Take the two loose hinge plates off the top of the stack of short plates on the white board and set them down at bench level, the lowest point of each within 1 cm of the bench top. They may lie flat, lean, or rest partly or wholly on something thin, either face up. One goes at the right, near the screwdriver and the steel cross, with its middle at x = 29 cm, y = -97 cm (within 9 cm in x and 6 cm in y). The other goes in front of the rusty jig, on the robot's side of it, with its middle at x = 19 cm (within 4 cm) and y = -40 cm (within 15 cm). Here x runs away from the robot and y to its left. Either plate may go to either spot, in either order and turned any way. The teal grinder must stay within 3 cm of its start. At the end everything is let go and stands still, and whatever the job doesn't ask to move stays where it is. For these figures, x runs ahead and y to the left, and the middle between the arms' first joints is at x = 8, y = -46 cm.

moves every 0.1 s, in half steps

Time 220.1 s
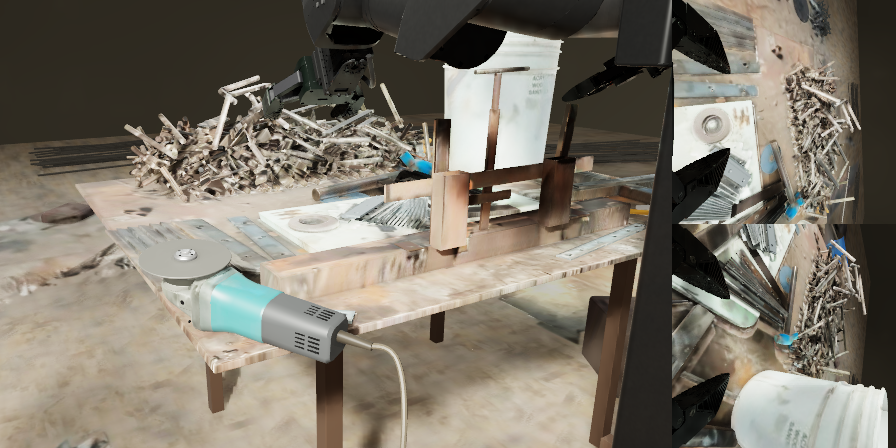C516 R627531586435556551560498580095e654492469 L486532507471555579594501534095e539487381

L514516514492510501494
L528532530482518499494
L545550555474532500485
L555558572467540502488e372530589
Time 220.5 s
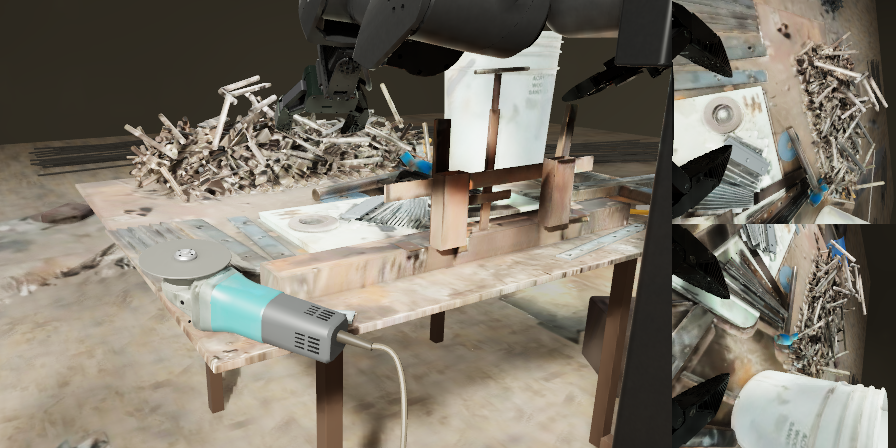C516 R627531586435556551560498580095e654492469 L492539511481565574598504522089e530490386

L558564579463544503481e368522619
L555562582463546505486
L559564583463546505481
L555564582463544505486
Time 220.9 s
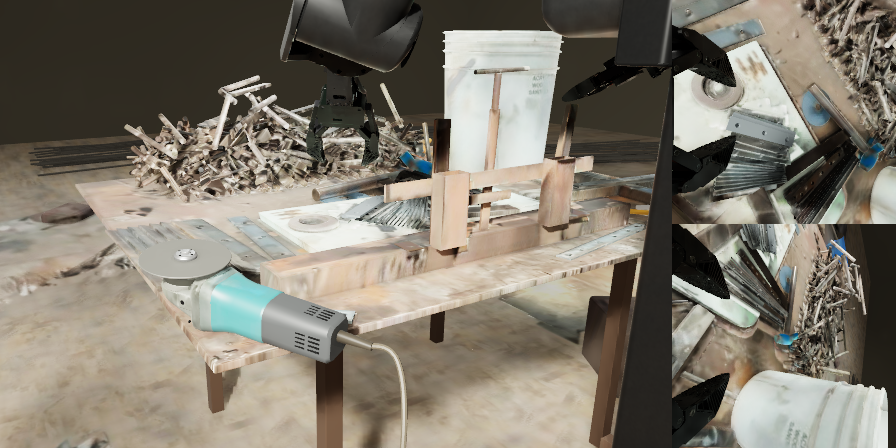C516 R627531586435556551560498580095e654492469 L506556527504585552599505485066e506492417

L550560578465542505486
L547556571469538504491
L537542556475530505495
L524532544479524503500
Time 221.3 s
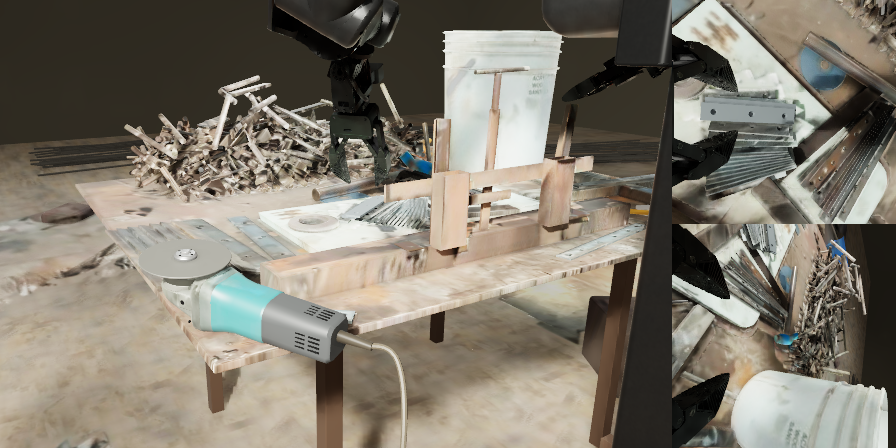C516 R627531586435556551560498580095e654492469 L515567537512594533593501463055e500486443

L511516526490512503500
L498502512
hold
hold
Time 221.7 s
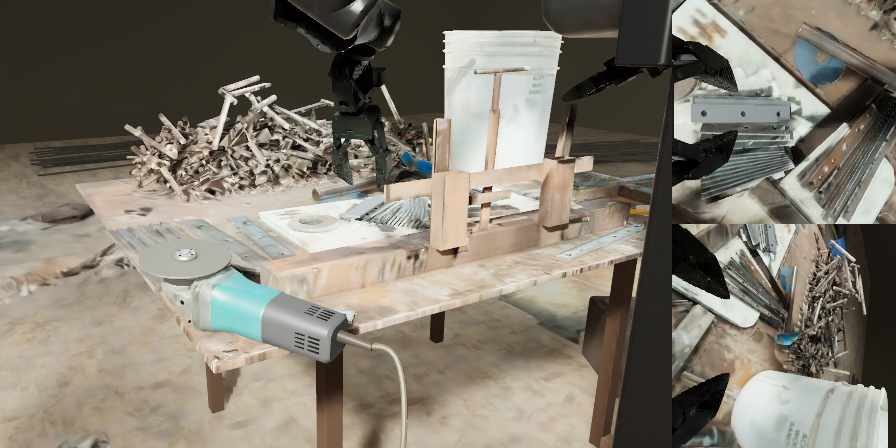C516 R627531586435556551560498580095e654492469 L516569540513595528591500458055e500483450

hold
L503520505500502498500
L507540509499502496500
L505544507
L507538509
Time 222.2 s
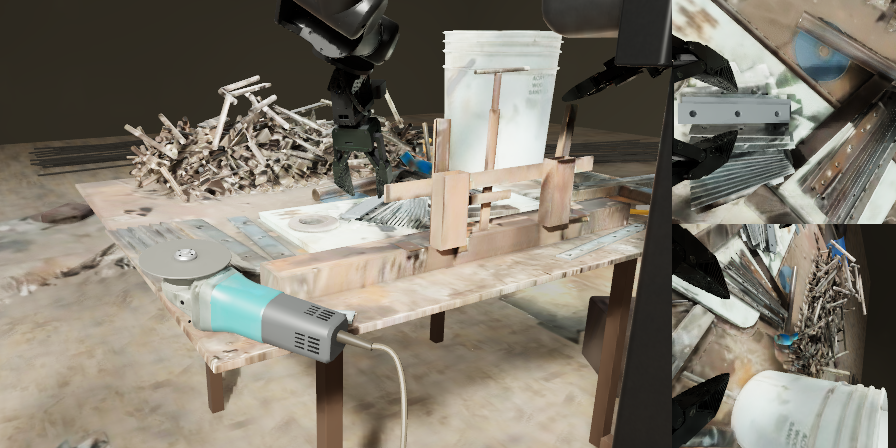C516 R627531586435556551560498580095e654492469 L517575542515595528590498457055e503483452

L505530507
L505526505
L506514503e499494510
L508504499e493494505
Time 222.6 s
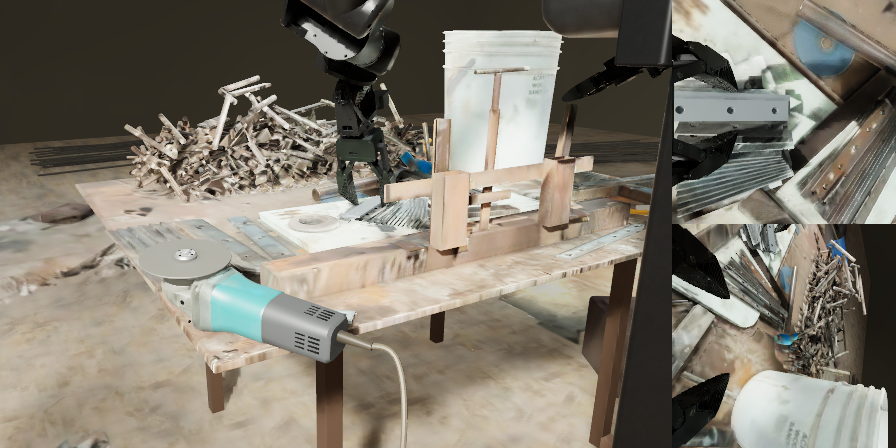C516 R627531586435556551560498580095e654492469 L519580543515595527590498457055e505483454

L513498494
L524498487501500504500
L522492487
L514484490
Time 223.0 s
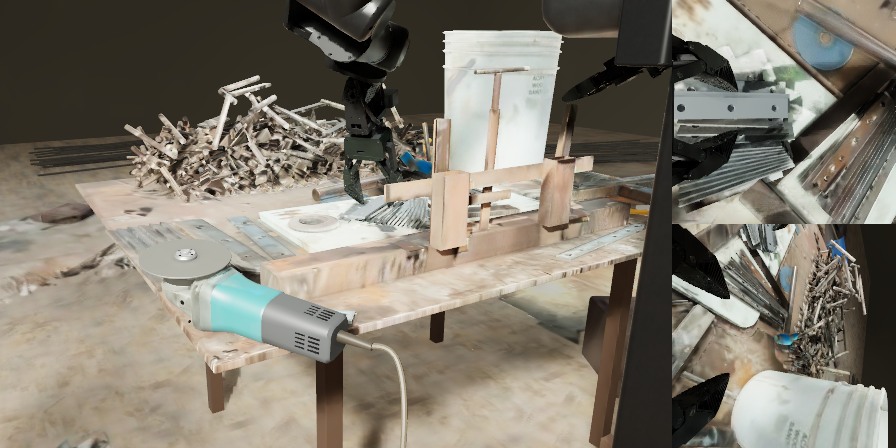C516 R627531586435556551560498580095e654492469 L522578541513595528590500457055e505484453

L503488496500500500463
L498496498500500500463
L498500498500500500471
L500500498500500500489
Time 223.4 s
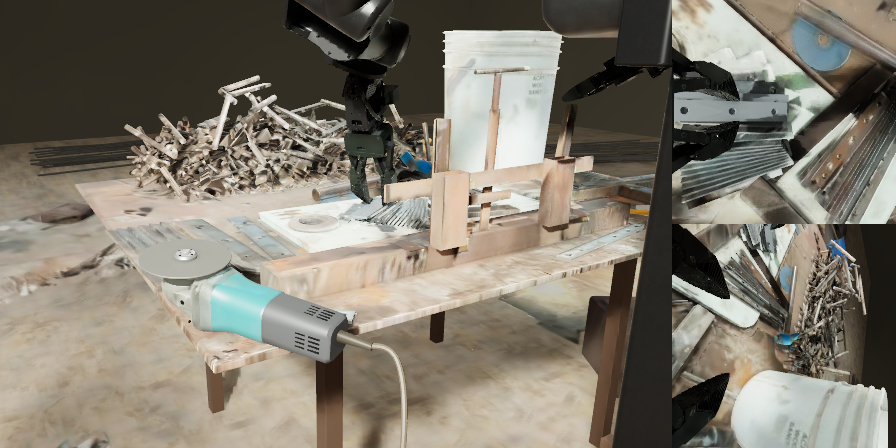C516 R627531586435556551560498580095e654492469 L522577541513595528590500457030e504484452

L500500500500500500489
L500500500500500500489
hold
L502480500
L504460501
L526446514
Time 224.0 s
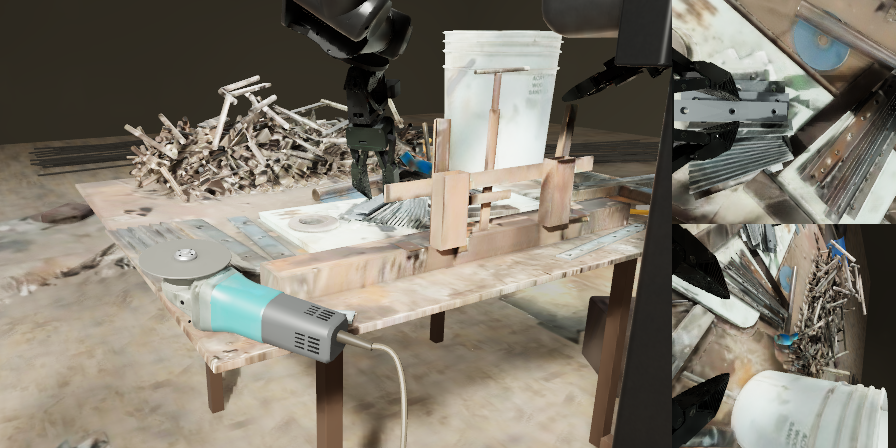C516 R627531586435556551560498580095e654492469 L523573540512596527590500457030e504483452

L543442524
L539462522
L516482512e495494507
L498496502e490494501
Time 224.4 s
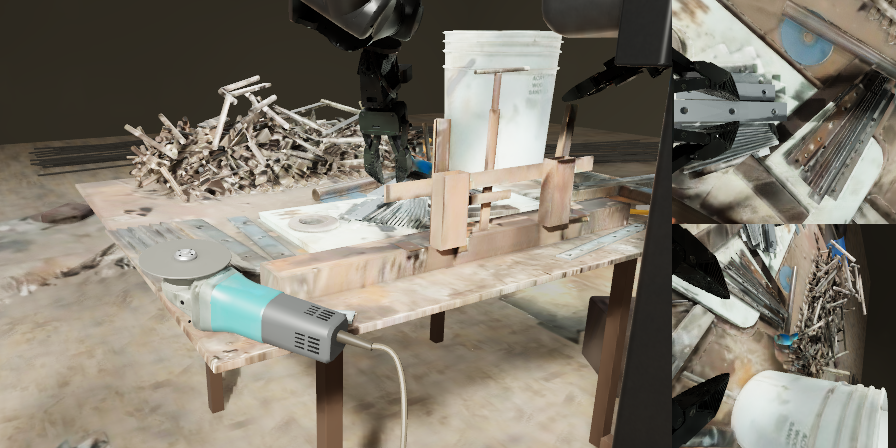C516 R627531586435556551560498580095e654492469 L529567542513595527590500457030e505483455

L494498503
L497498504
L497498504
hold
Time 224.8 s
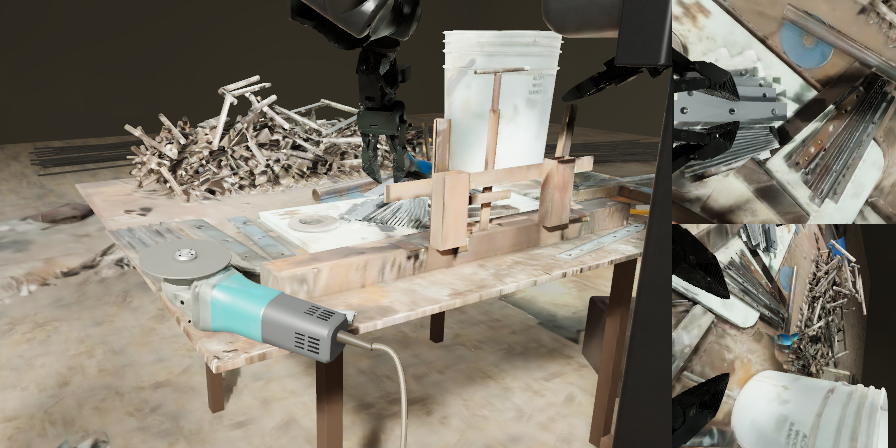C516 R627531586435556551560498580095e654492469 L528567543513595528590500457030e504482454

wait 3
R485498490495494507500 L508490499504498488490
R469496479490490517500 L518482501507498477490
R450494469482482526488e532490515 L522470499510494461490
R435492459477476531488e539486524 L529464496513494451490
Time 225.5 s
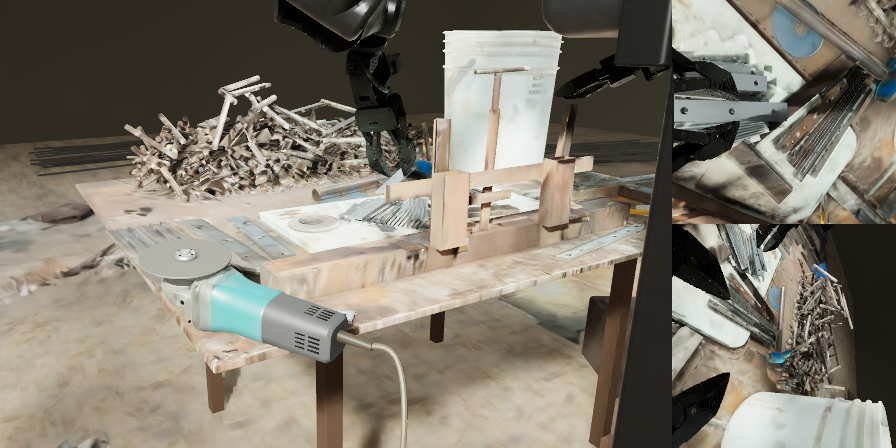C516 R618529581422549539551515585091e656491472 L534562543533588533589483458030e501484449

R429496448472472528481 L527458498513492447490
R419494446468472528486 L529460494511492447490
R408486451466474528483 L531458496513492447490
R404486450464474525488e509494548 L529462494513492447490
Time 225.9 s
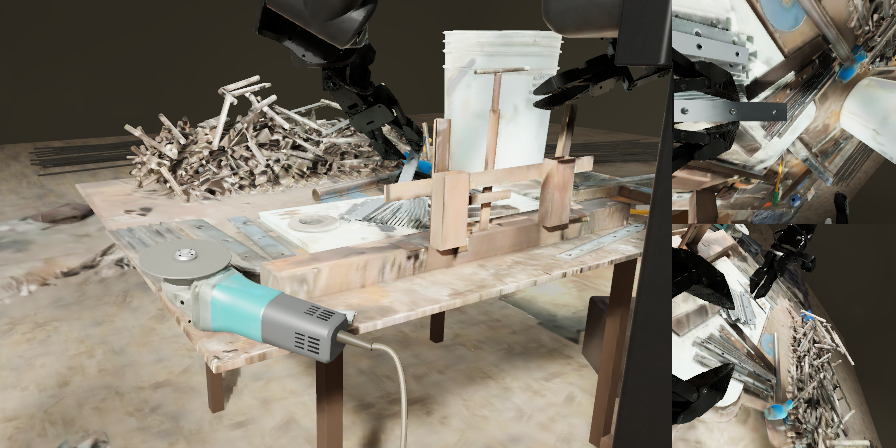C516 R601528569408537512529544585071e658490479 L541552544562566544578454458030e498486438

R400486448460474523483e507492553 L529464492511492447490
R405494446459474517487 L531464494511492447490
R398492447461472521483 L531462494512492445490
R398494449462472523488 L535462495512494445490
